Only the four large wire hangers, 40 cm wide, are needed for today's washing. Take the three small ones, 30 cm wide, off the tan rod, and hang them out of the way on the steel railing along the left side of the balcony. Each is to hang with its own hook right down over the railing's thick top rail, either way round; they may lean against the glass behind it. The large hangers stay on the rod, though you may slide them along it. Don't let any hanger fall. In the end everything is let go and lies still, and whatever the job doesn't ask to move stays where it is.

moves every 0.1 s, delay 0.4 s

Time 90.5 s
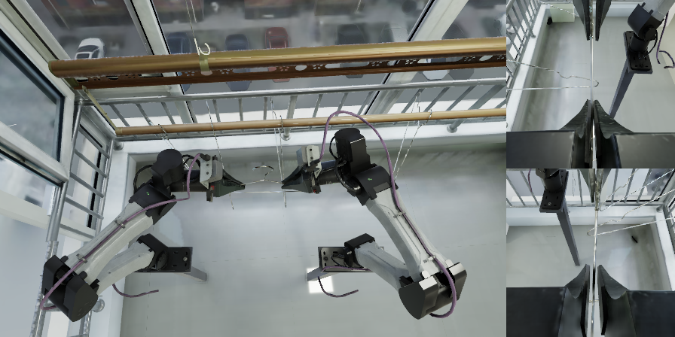C567 R517694322403525494494501600019 L492698322599515504504497400002

R503508506500505496500 L502477501507501494498
R510499505500504496500 L502479501507501495498
R516490503499502497500 L502484501506501496498
R524478501 L485481500501495503498
R529472501 L467478500497488509498
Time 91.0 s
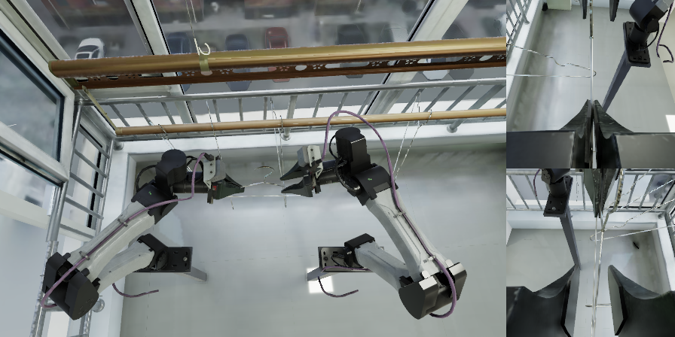C567 R516693321403524493493501600031 L492701322598518505506493400002

R521484494497498500500 L456476498495484513498
R511495488495496501500 L452488498492482516498
R503504485494495501500 L460509496487485518498
R501501489495496502500 L460519498483484520498
R501500492495497502500 L457515500484482521498
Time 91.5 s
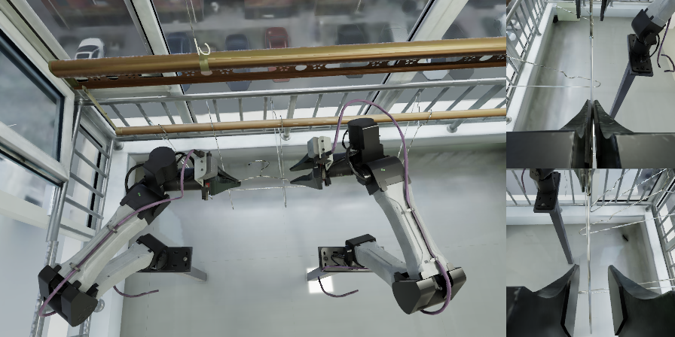C567 R523685326404528500499497600031 L488687323598513511511500401002

R500498494496498502500 L460512500486483519498
R500498497498498502500 L461509495486485518498
R500497499 L459512493484485519498
R500498500 L464514495484487517498
L463513494483486518498
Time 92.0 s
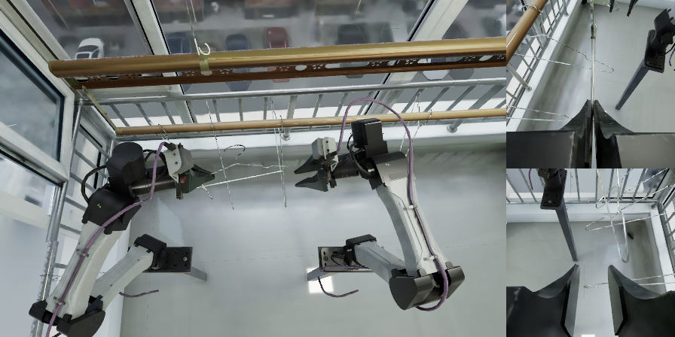C567 R525686323404529496496500600031 L473675322592525531532500405002

L461513492482485518498
L466513493483488516498
L464511492484486516498
L462511490482485517498
L469512491484488514498
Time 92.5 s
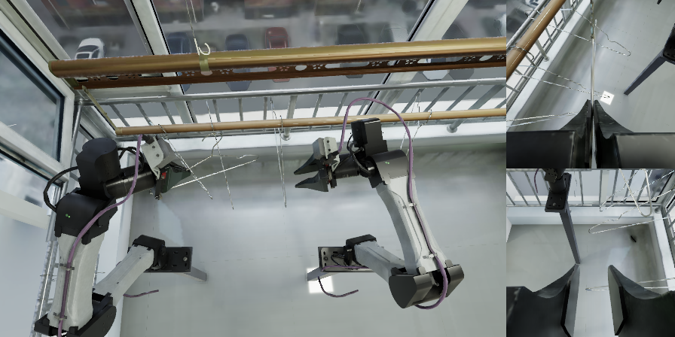C567 R525685322404527494494501600031 L459668322579539547551499414002

L469513492486486514498
L467517491486483514498
L463514490489479515498
L461514489491476514498
L458522483490474514498
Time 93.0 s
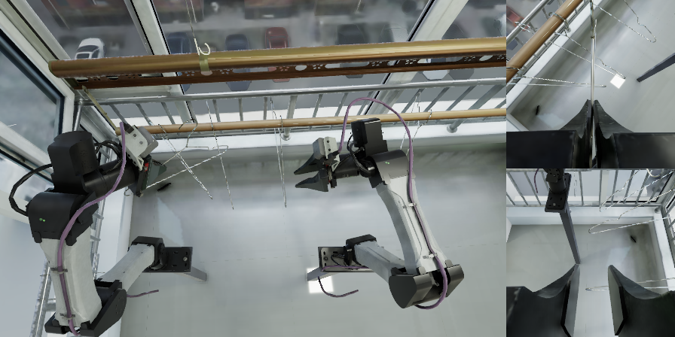C567 R525685322404527494494501600031 L447662322562552559568502426002

L455526478490472514498
L454532485488473512498
L453539496486474511498
L461538501485479509498
L466540508484485506498
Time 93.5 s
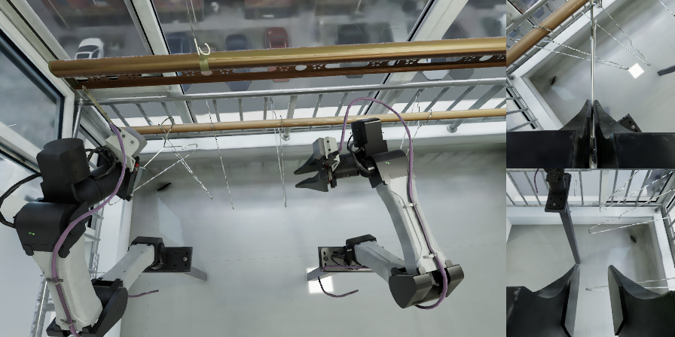C567 R525685322404527494494501600031 L435662320538560570583511446002

L467538511486488503498
L464539515487487501498
L469540513490489497498
L473542511493490495498
L477538507495491495498
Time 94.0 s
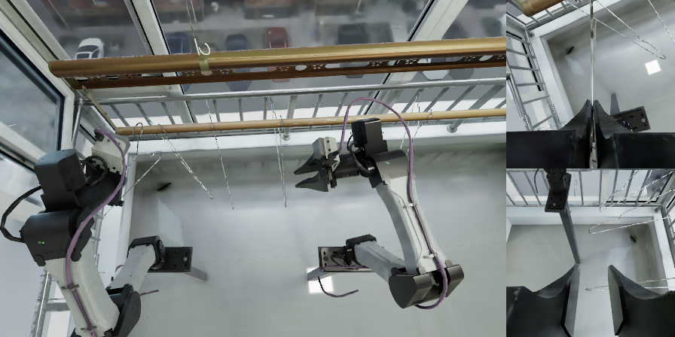C567 R525685322404527494494501600031 L420671318508568573595516474002

L480537503498491495498
L480538502500490495498
L482537499500490496498
L482538499501489496498
L481539500502488496498
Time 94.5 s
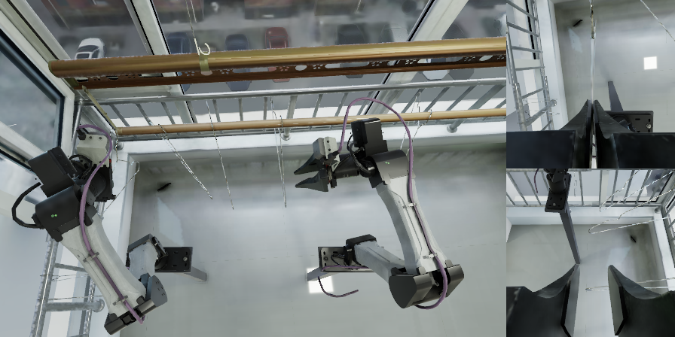C567 R525685322404527494494501600031 L406684321493575566599511498002

L481539499501487496498
L480540499502486496498
L479540499503485496498
L479540498502485496498
L478540498502484497498
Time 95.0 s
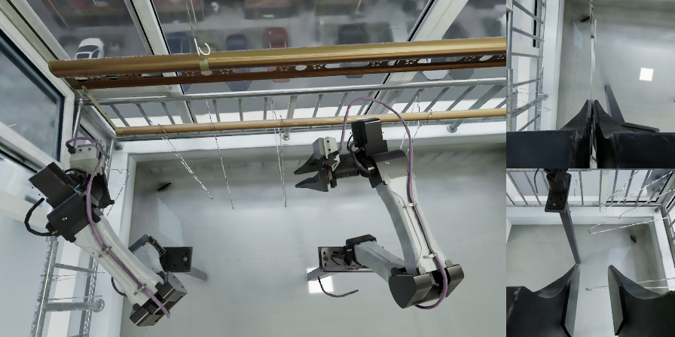C567 R525685322404527494494501600031 L397697320482574565598508518002

L477541498503483498498
L476541496502483498498
L474541494502481499498
L472540494502480500498
L474539494501481500498
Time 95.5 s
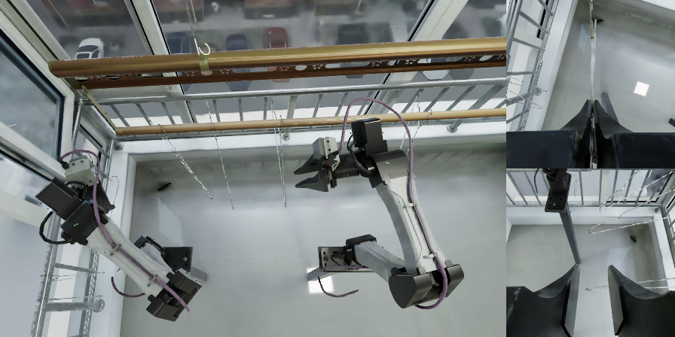C567 R525685322404527494494501600031 L390710319470571564593505537002

L473540492501480500498
L471540491501479501498
L472540490501480501498
L472541490501479501498
L471541490501479502498
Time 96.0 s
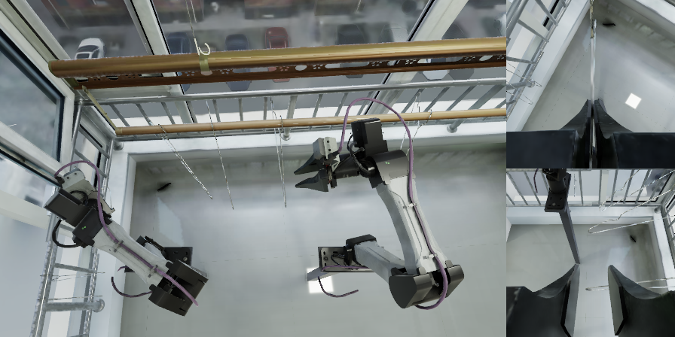C567 R525685322404527495495501600031 L381725317458570558582503557002

L473541489500479501498
L472542487500478501498
L471540487501477503498
L473538487501479504498
L473538485501478505498
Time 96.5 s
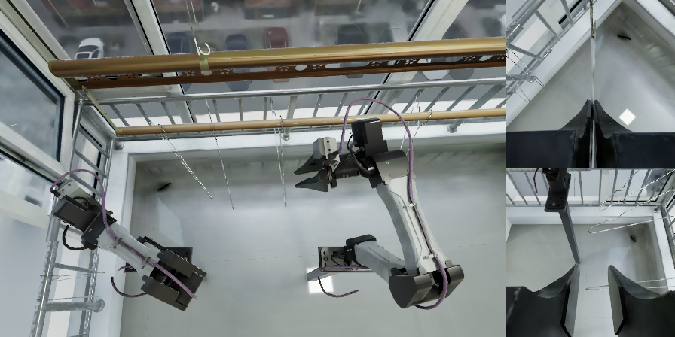C567 R525685322404527495495501600031 L371738315444567549567502574002

L471536484501477506498
L472531485501478507498
L473531484502477508498
L472530483502477509498
L475528483502478509498
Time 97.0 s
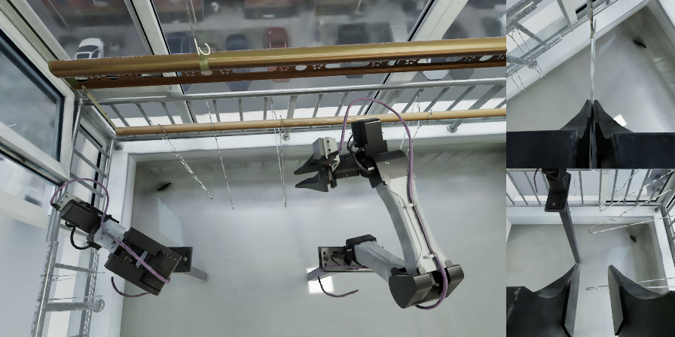C567 R525685322404527495495501600031 L363755312436568535549501587002

L476527481502477510498
L476524481502478511498
L478524480501478510498
L482512484501483509498
L481506487502485510498
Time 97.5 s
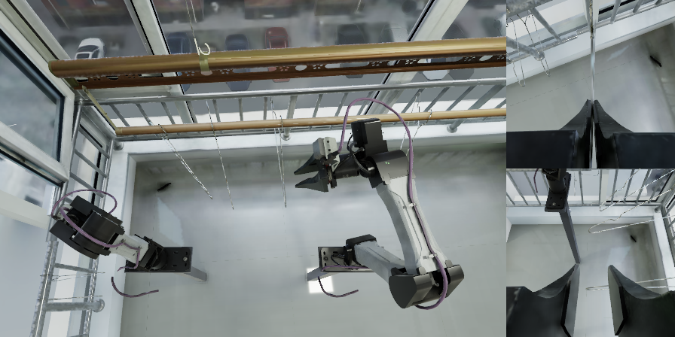C567 R525685322404527495495501600031 L354770309427566519527503596002

L486507486501487509498
L493516483499487505498
L498517482498488502498
L499512483498489502498
L500511484498491502498
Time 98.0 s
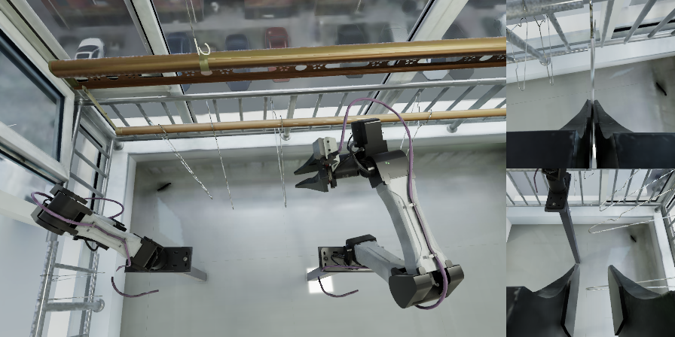C567 R525685322404527495495501600031 L347778306419559507509501600002

L503514483497491500498
L505516482496491499498
L505515482496491499498
L507514483496493498498
L510512483496494497498
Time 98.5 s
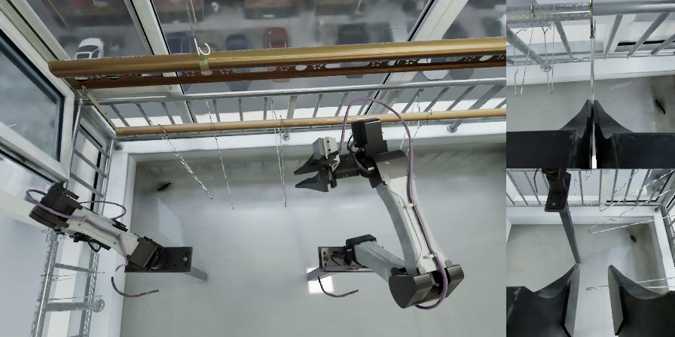C567 R525685322404527495495501600031 L343782305416554501500499600002

L511510484496495497498
L511510484495495497498
L512511484495496496498
L513512484495496495498
L512510486496497496498
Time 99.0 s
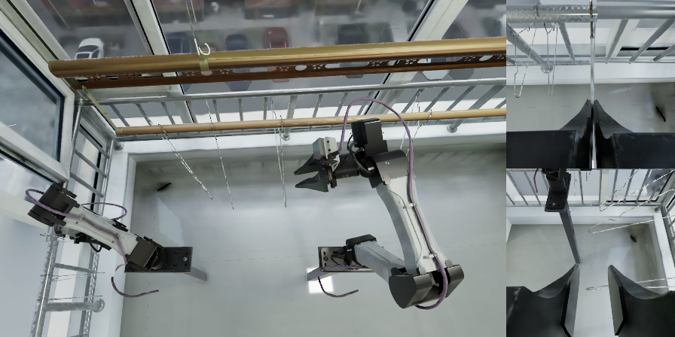C567 R525685322404527495495501600031 L341783305415552498496498600002

L509506490497498497498
L507504494498499498498
L504502497
L502501499
hold
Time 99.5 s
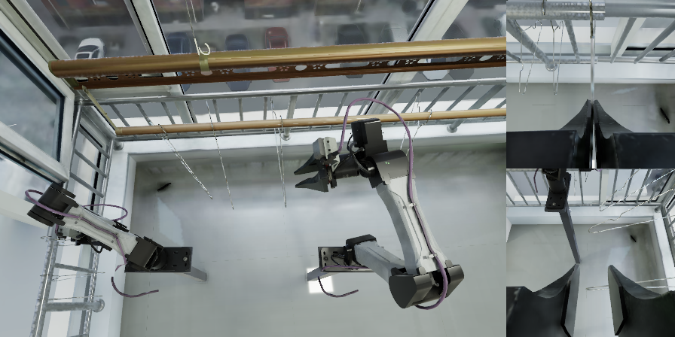C567 R525685322404527495495501600031 L342785302415553494493500600002

hold
hold
hold
L496514501500501498498
L493529501501503495498
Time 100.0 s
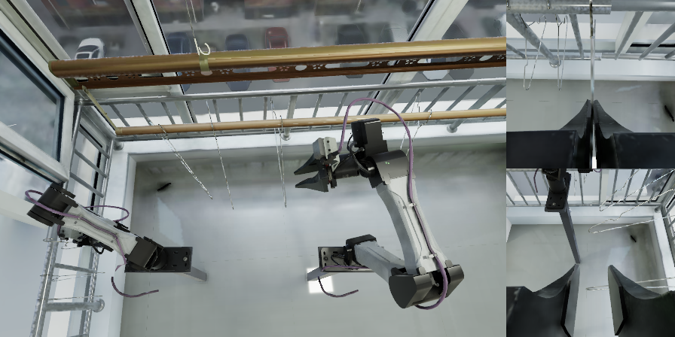C567 R525685322404527495495501600031 L343786301416554492492502600002

L493531501501503495498
L485531505502504496498
L479530509502506497498
L478529509502506497498
L477531506501506496498
L477533505500506494498
L479534505500506494498
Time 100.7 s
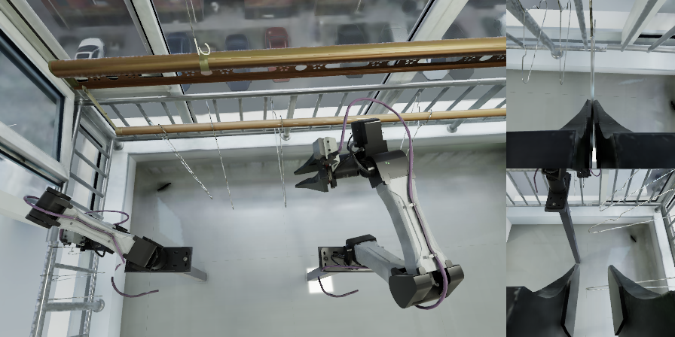C567 R525685322404527495495501600031 L342796298420559490490503599002

L485540504499506491498
L491546504499506489498
L495544504499506488498
L507545504499506486498
L518546504499506485498
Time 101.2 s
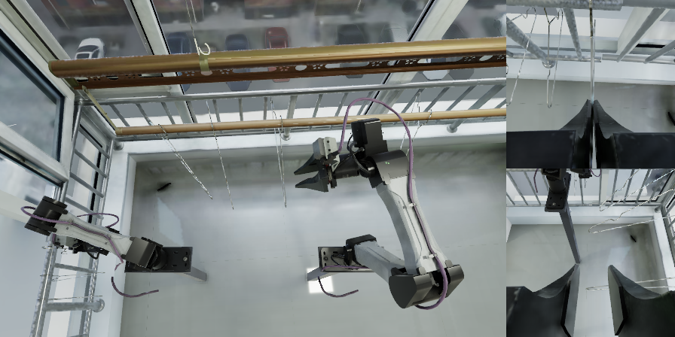C567 R525685322404527495495501600031 L330807299419558492490499599002

L521542505500505485498
L522546505500505485498
L520546506501504485498
L515537507502504488498
L509539506502503489498
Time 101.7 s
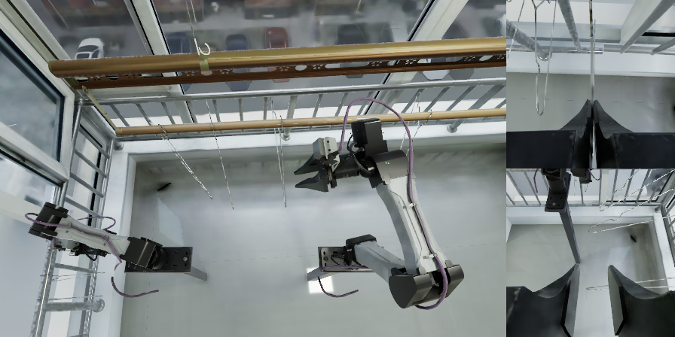C567 R525685322404527495495501600031 L328821299424565493491500600002

L501541505502503491498
L490542504502503492498
L487540502502503492498
L484532501501503491498
L482526501500504491498
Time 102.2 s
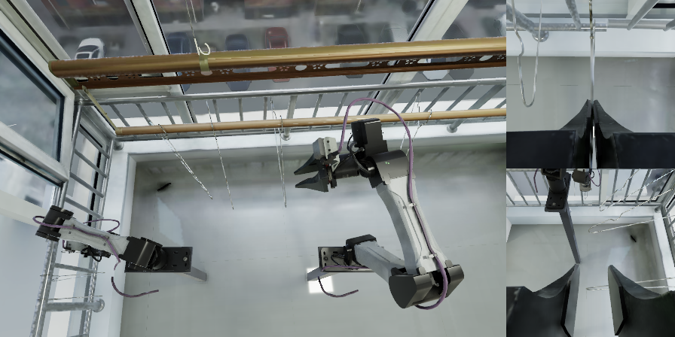C567 R525685322404527495495501600031 L331835299431572494493502600002

L482520502500504491498
L483516501500505491498
L486512500499505490498
L488509500499505490498
L490504501499505491498
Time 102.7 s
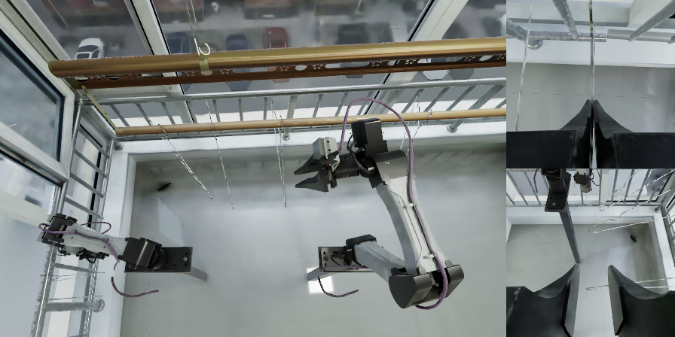C567 R525685322404527495495501600031 L320845298431572494491500600002

L488499503500506492498
L487493503500506493498
L483485504500505494498
L481477506501505496498
L477469508501505498498
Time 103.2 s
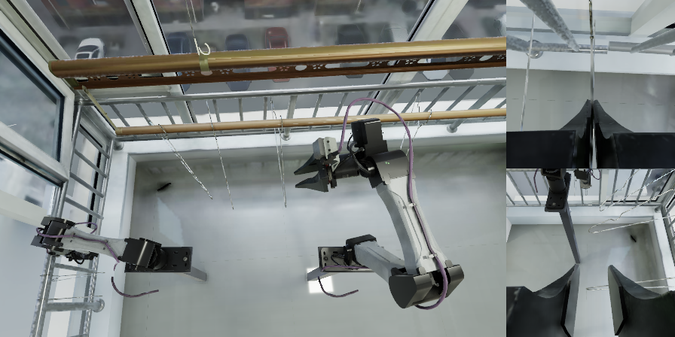C567 R525685322404527495495501600031 L311846297433574493490501600002

L474462509502505500498
L478461509502505501498
L488465508501505500498
L496469507501505499498
L500472507501505499498
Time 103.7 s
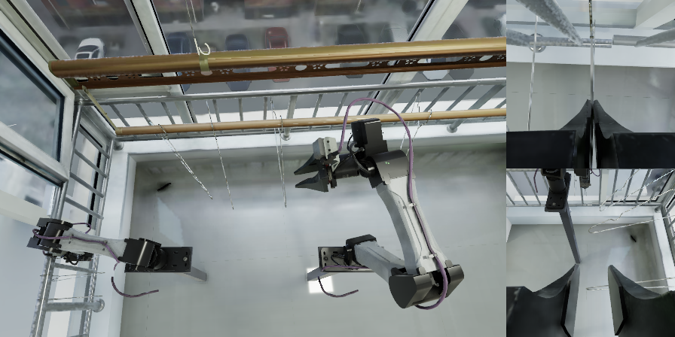C567 R525685322404527495495501600031 L309845296438578493491502600002

L499471508501504501498
L498473510501504504498
L500476510501504505498
L501482509501504506498
L502486509500504506498
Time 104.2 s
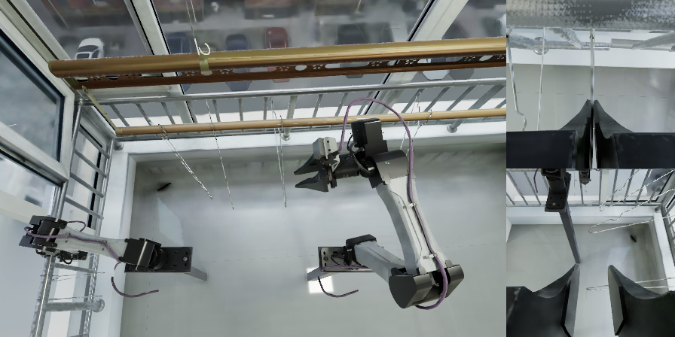C567 R525685322404527495495501600031 L310837296438578493491502600002

L503490510500504506498
L505493510499504506498
L507498509499504505498
L510503508498504503498
L511508506498503503498
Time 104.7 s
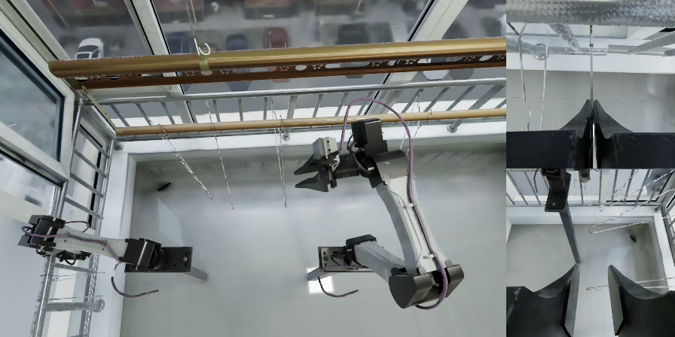C567 R525685322404527495495501600031 L310832296432573494491500600002

L511512505498503503498
L511514504498503504498
L512516504498503503498
L513518504497503503498
L513520504497503501498
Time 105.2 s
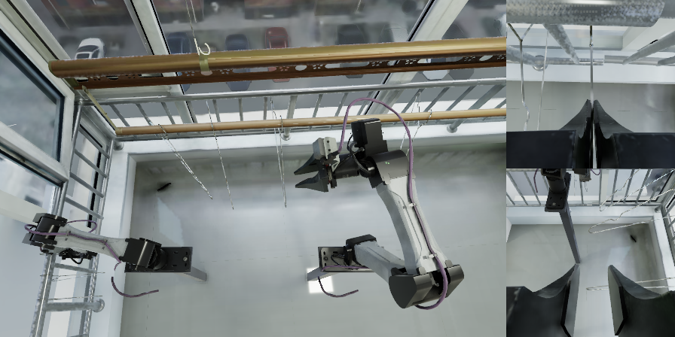C567 R525685322404527495495501600031 L311830297425566495492499600002

L513520504497504500498
L513521503497504499498
L514523503496504498498
L514524503496504498498
L516522503496504496498
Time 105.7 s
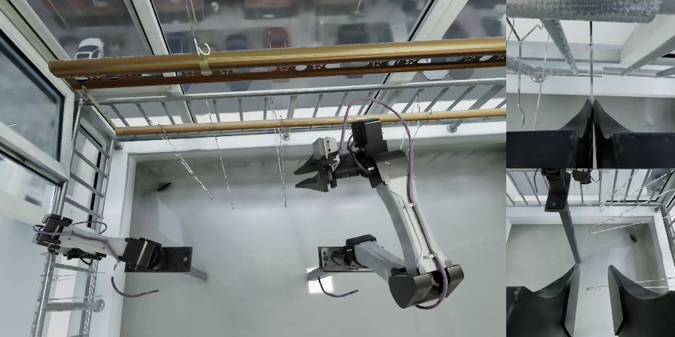C567 R525685322404527495495501600031 L311832297418557494491498600002

L517521503496504494498
L518520503496504492498
L517520503496504491498
L517520503496504491498
L517520503496504491498
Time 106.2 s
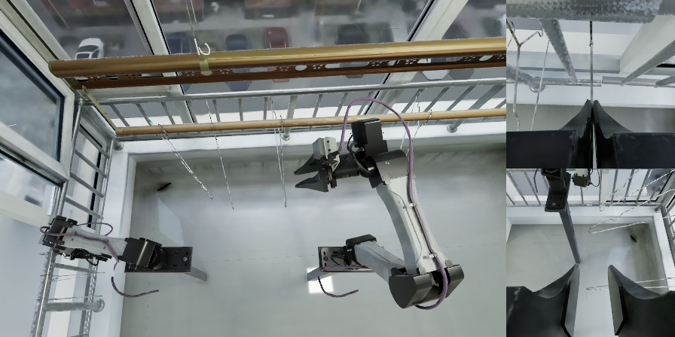C567 R525685322404527495495501600031 L310833297414550494491497600002

L516519503497504491498
L516519503497504491498
L515517502498503492498
L513514501499502493498
L509510500500501494498
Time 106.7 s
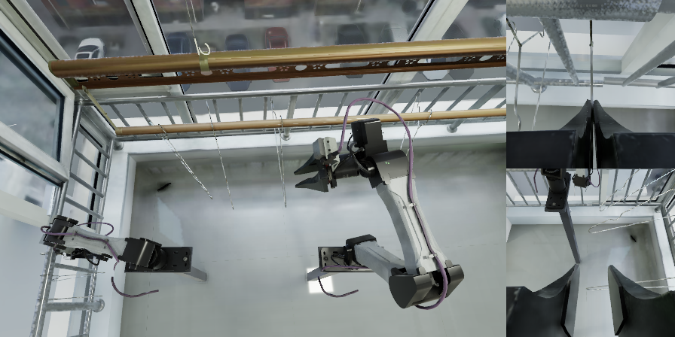C567 R525685322404527495495501600031 L310834297413549493491499600002

L502503500
L502502500
L502502500
hold
hold
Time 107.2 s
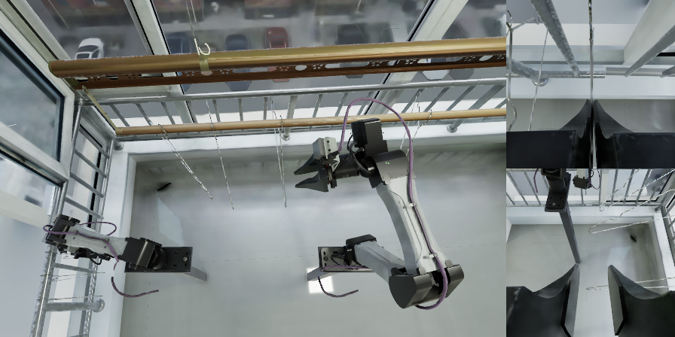C567 R525685322404527495495501600031 L313837298416553494493501600002

L501501500501500499529
L501500500500500499529
L498497500500499501522
L484484501502498509500
L476479503502498512500
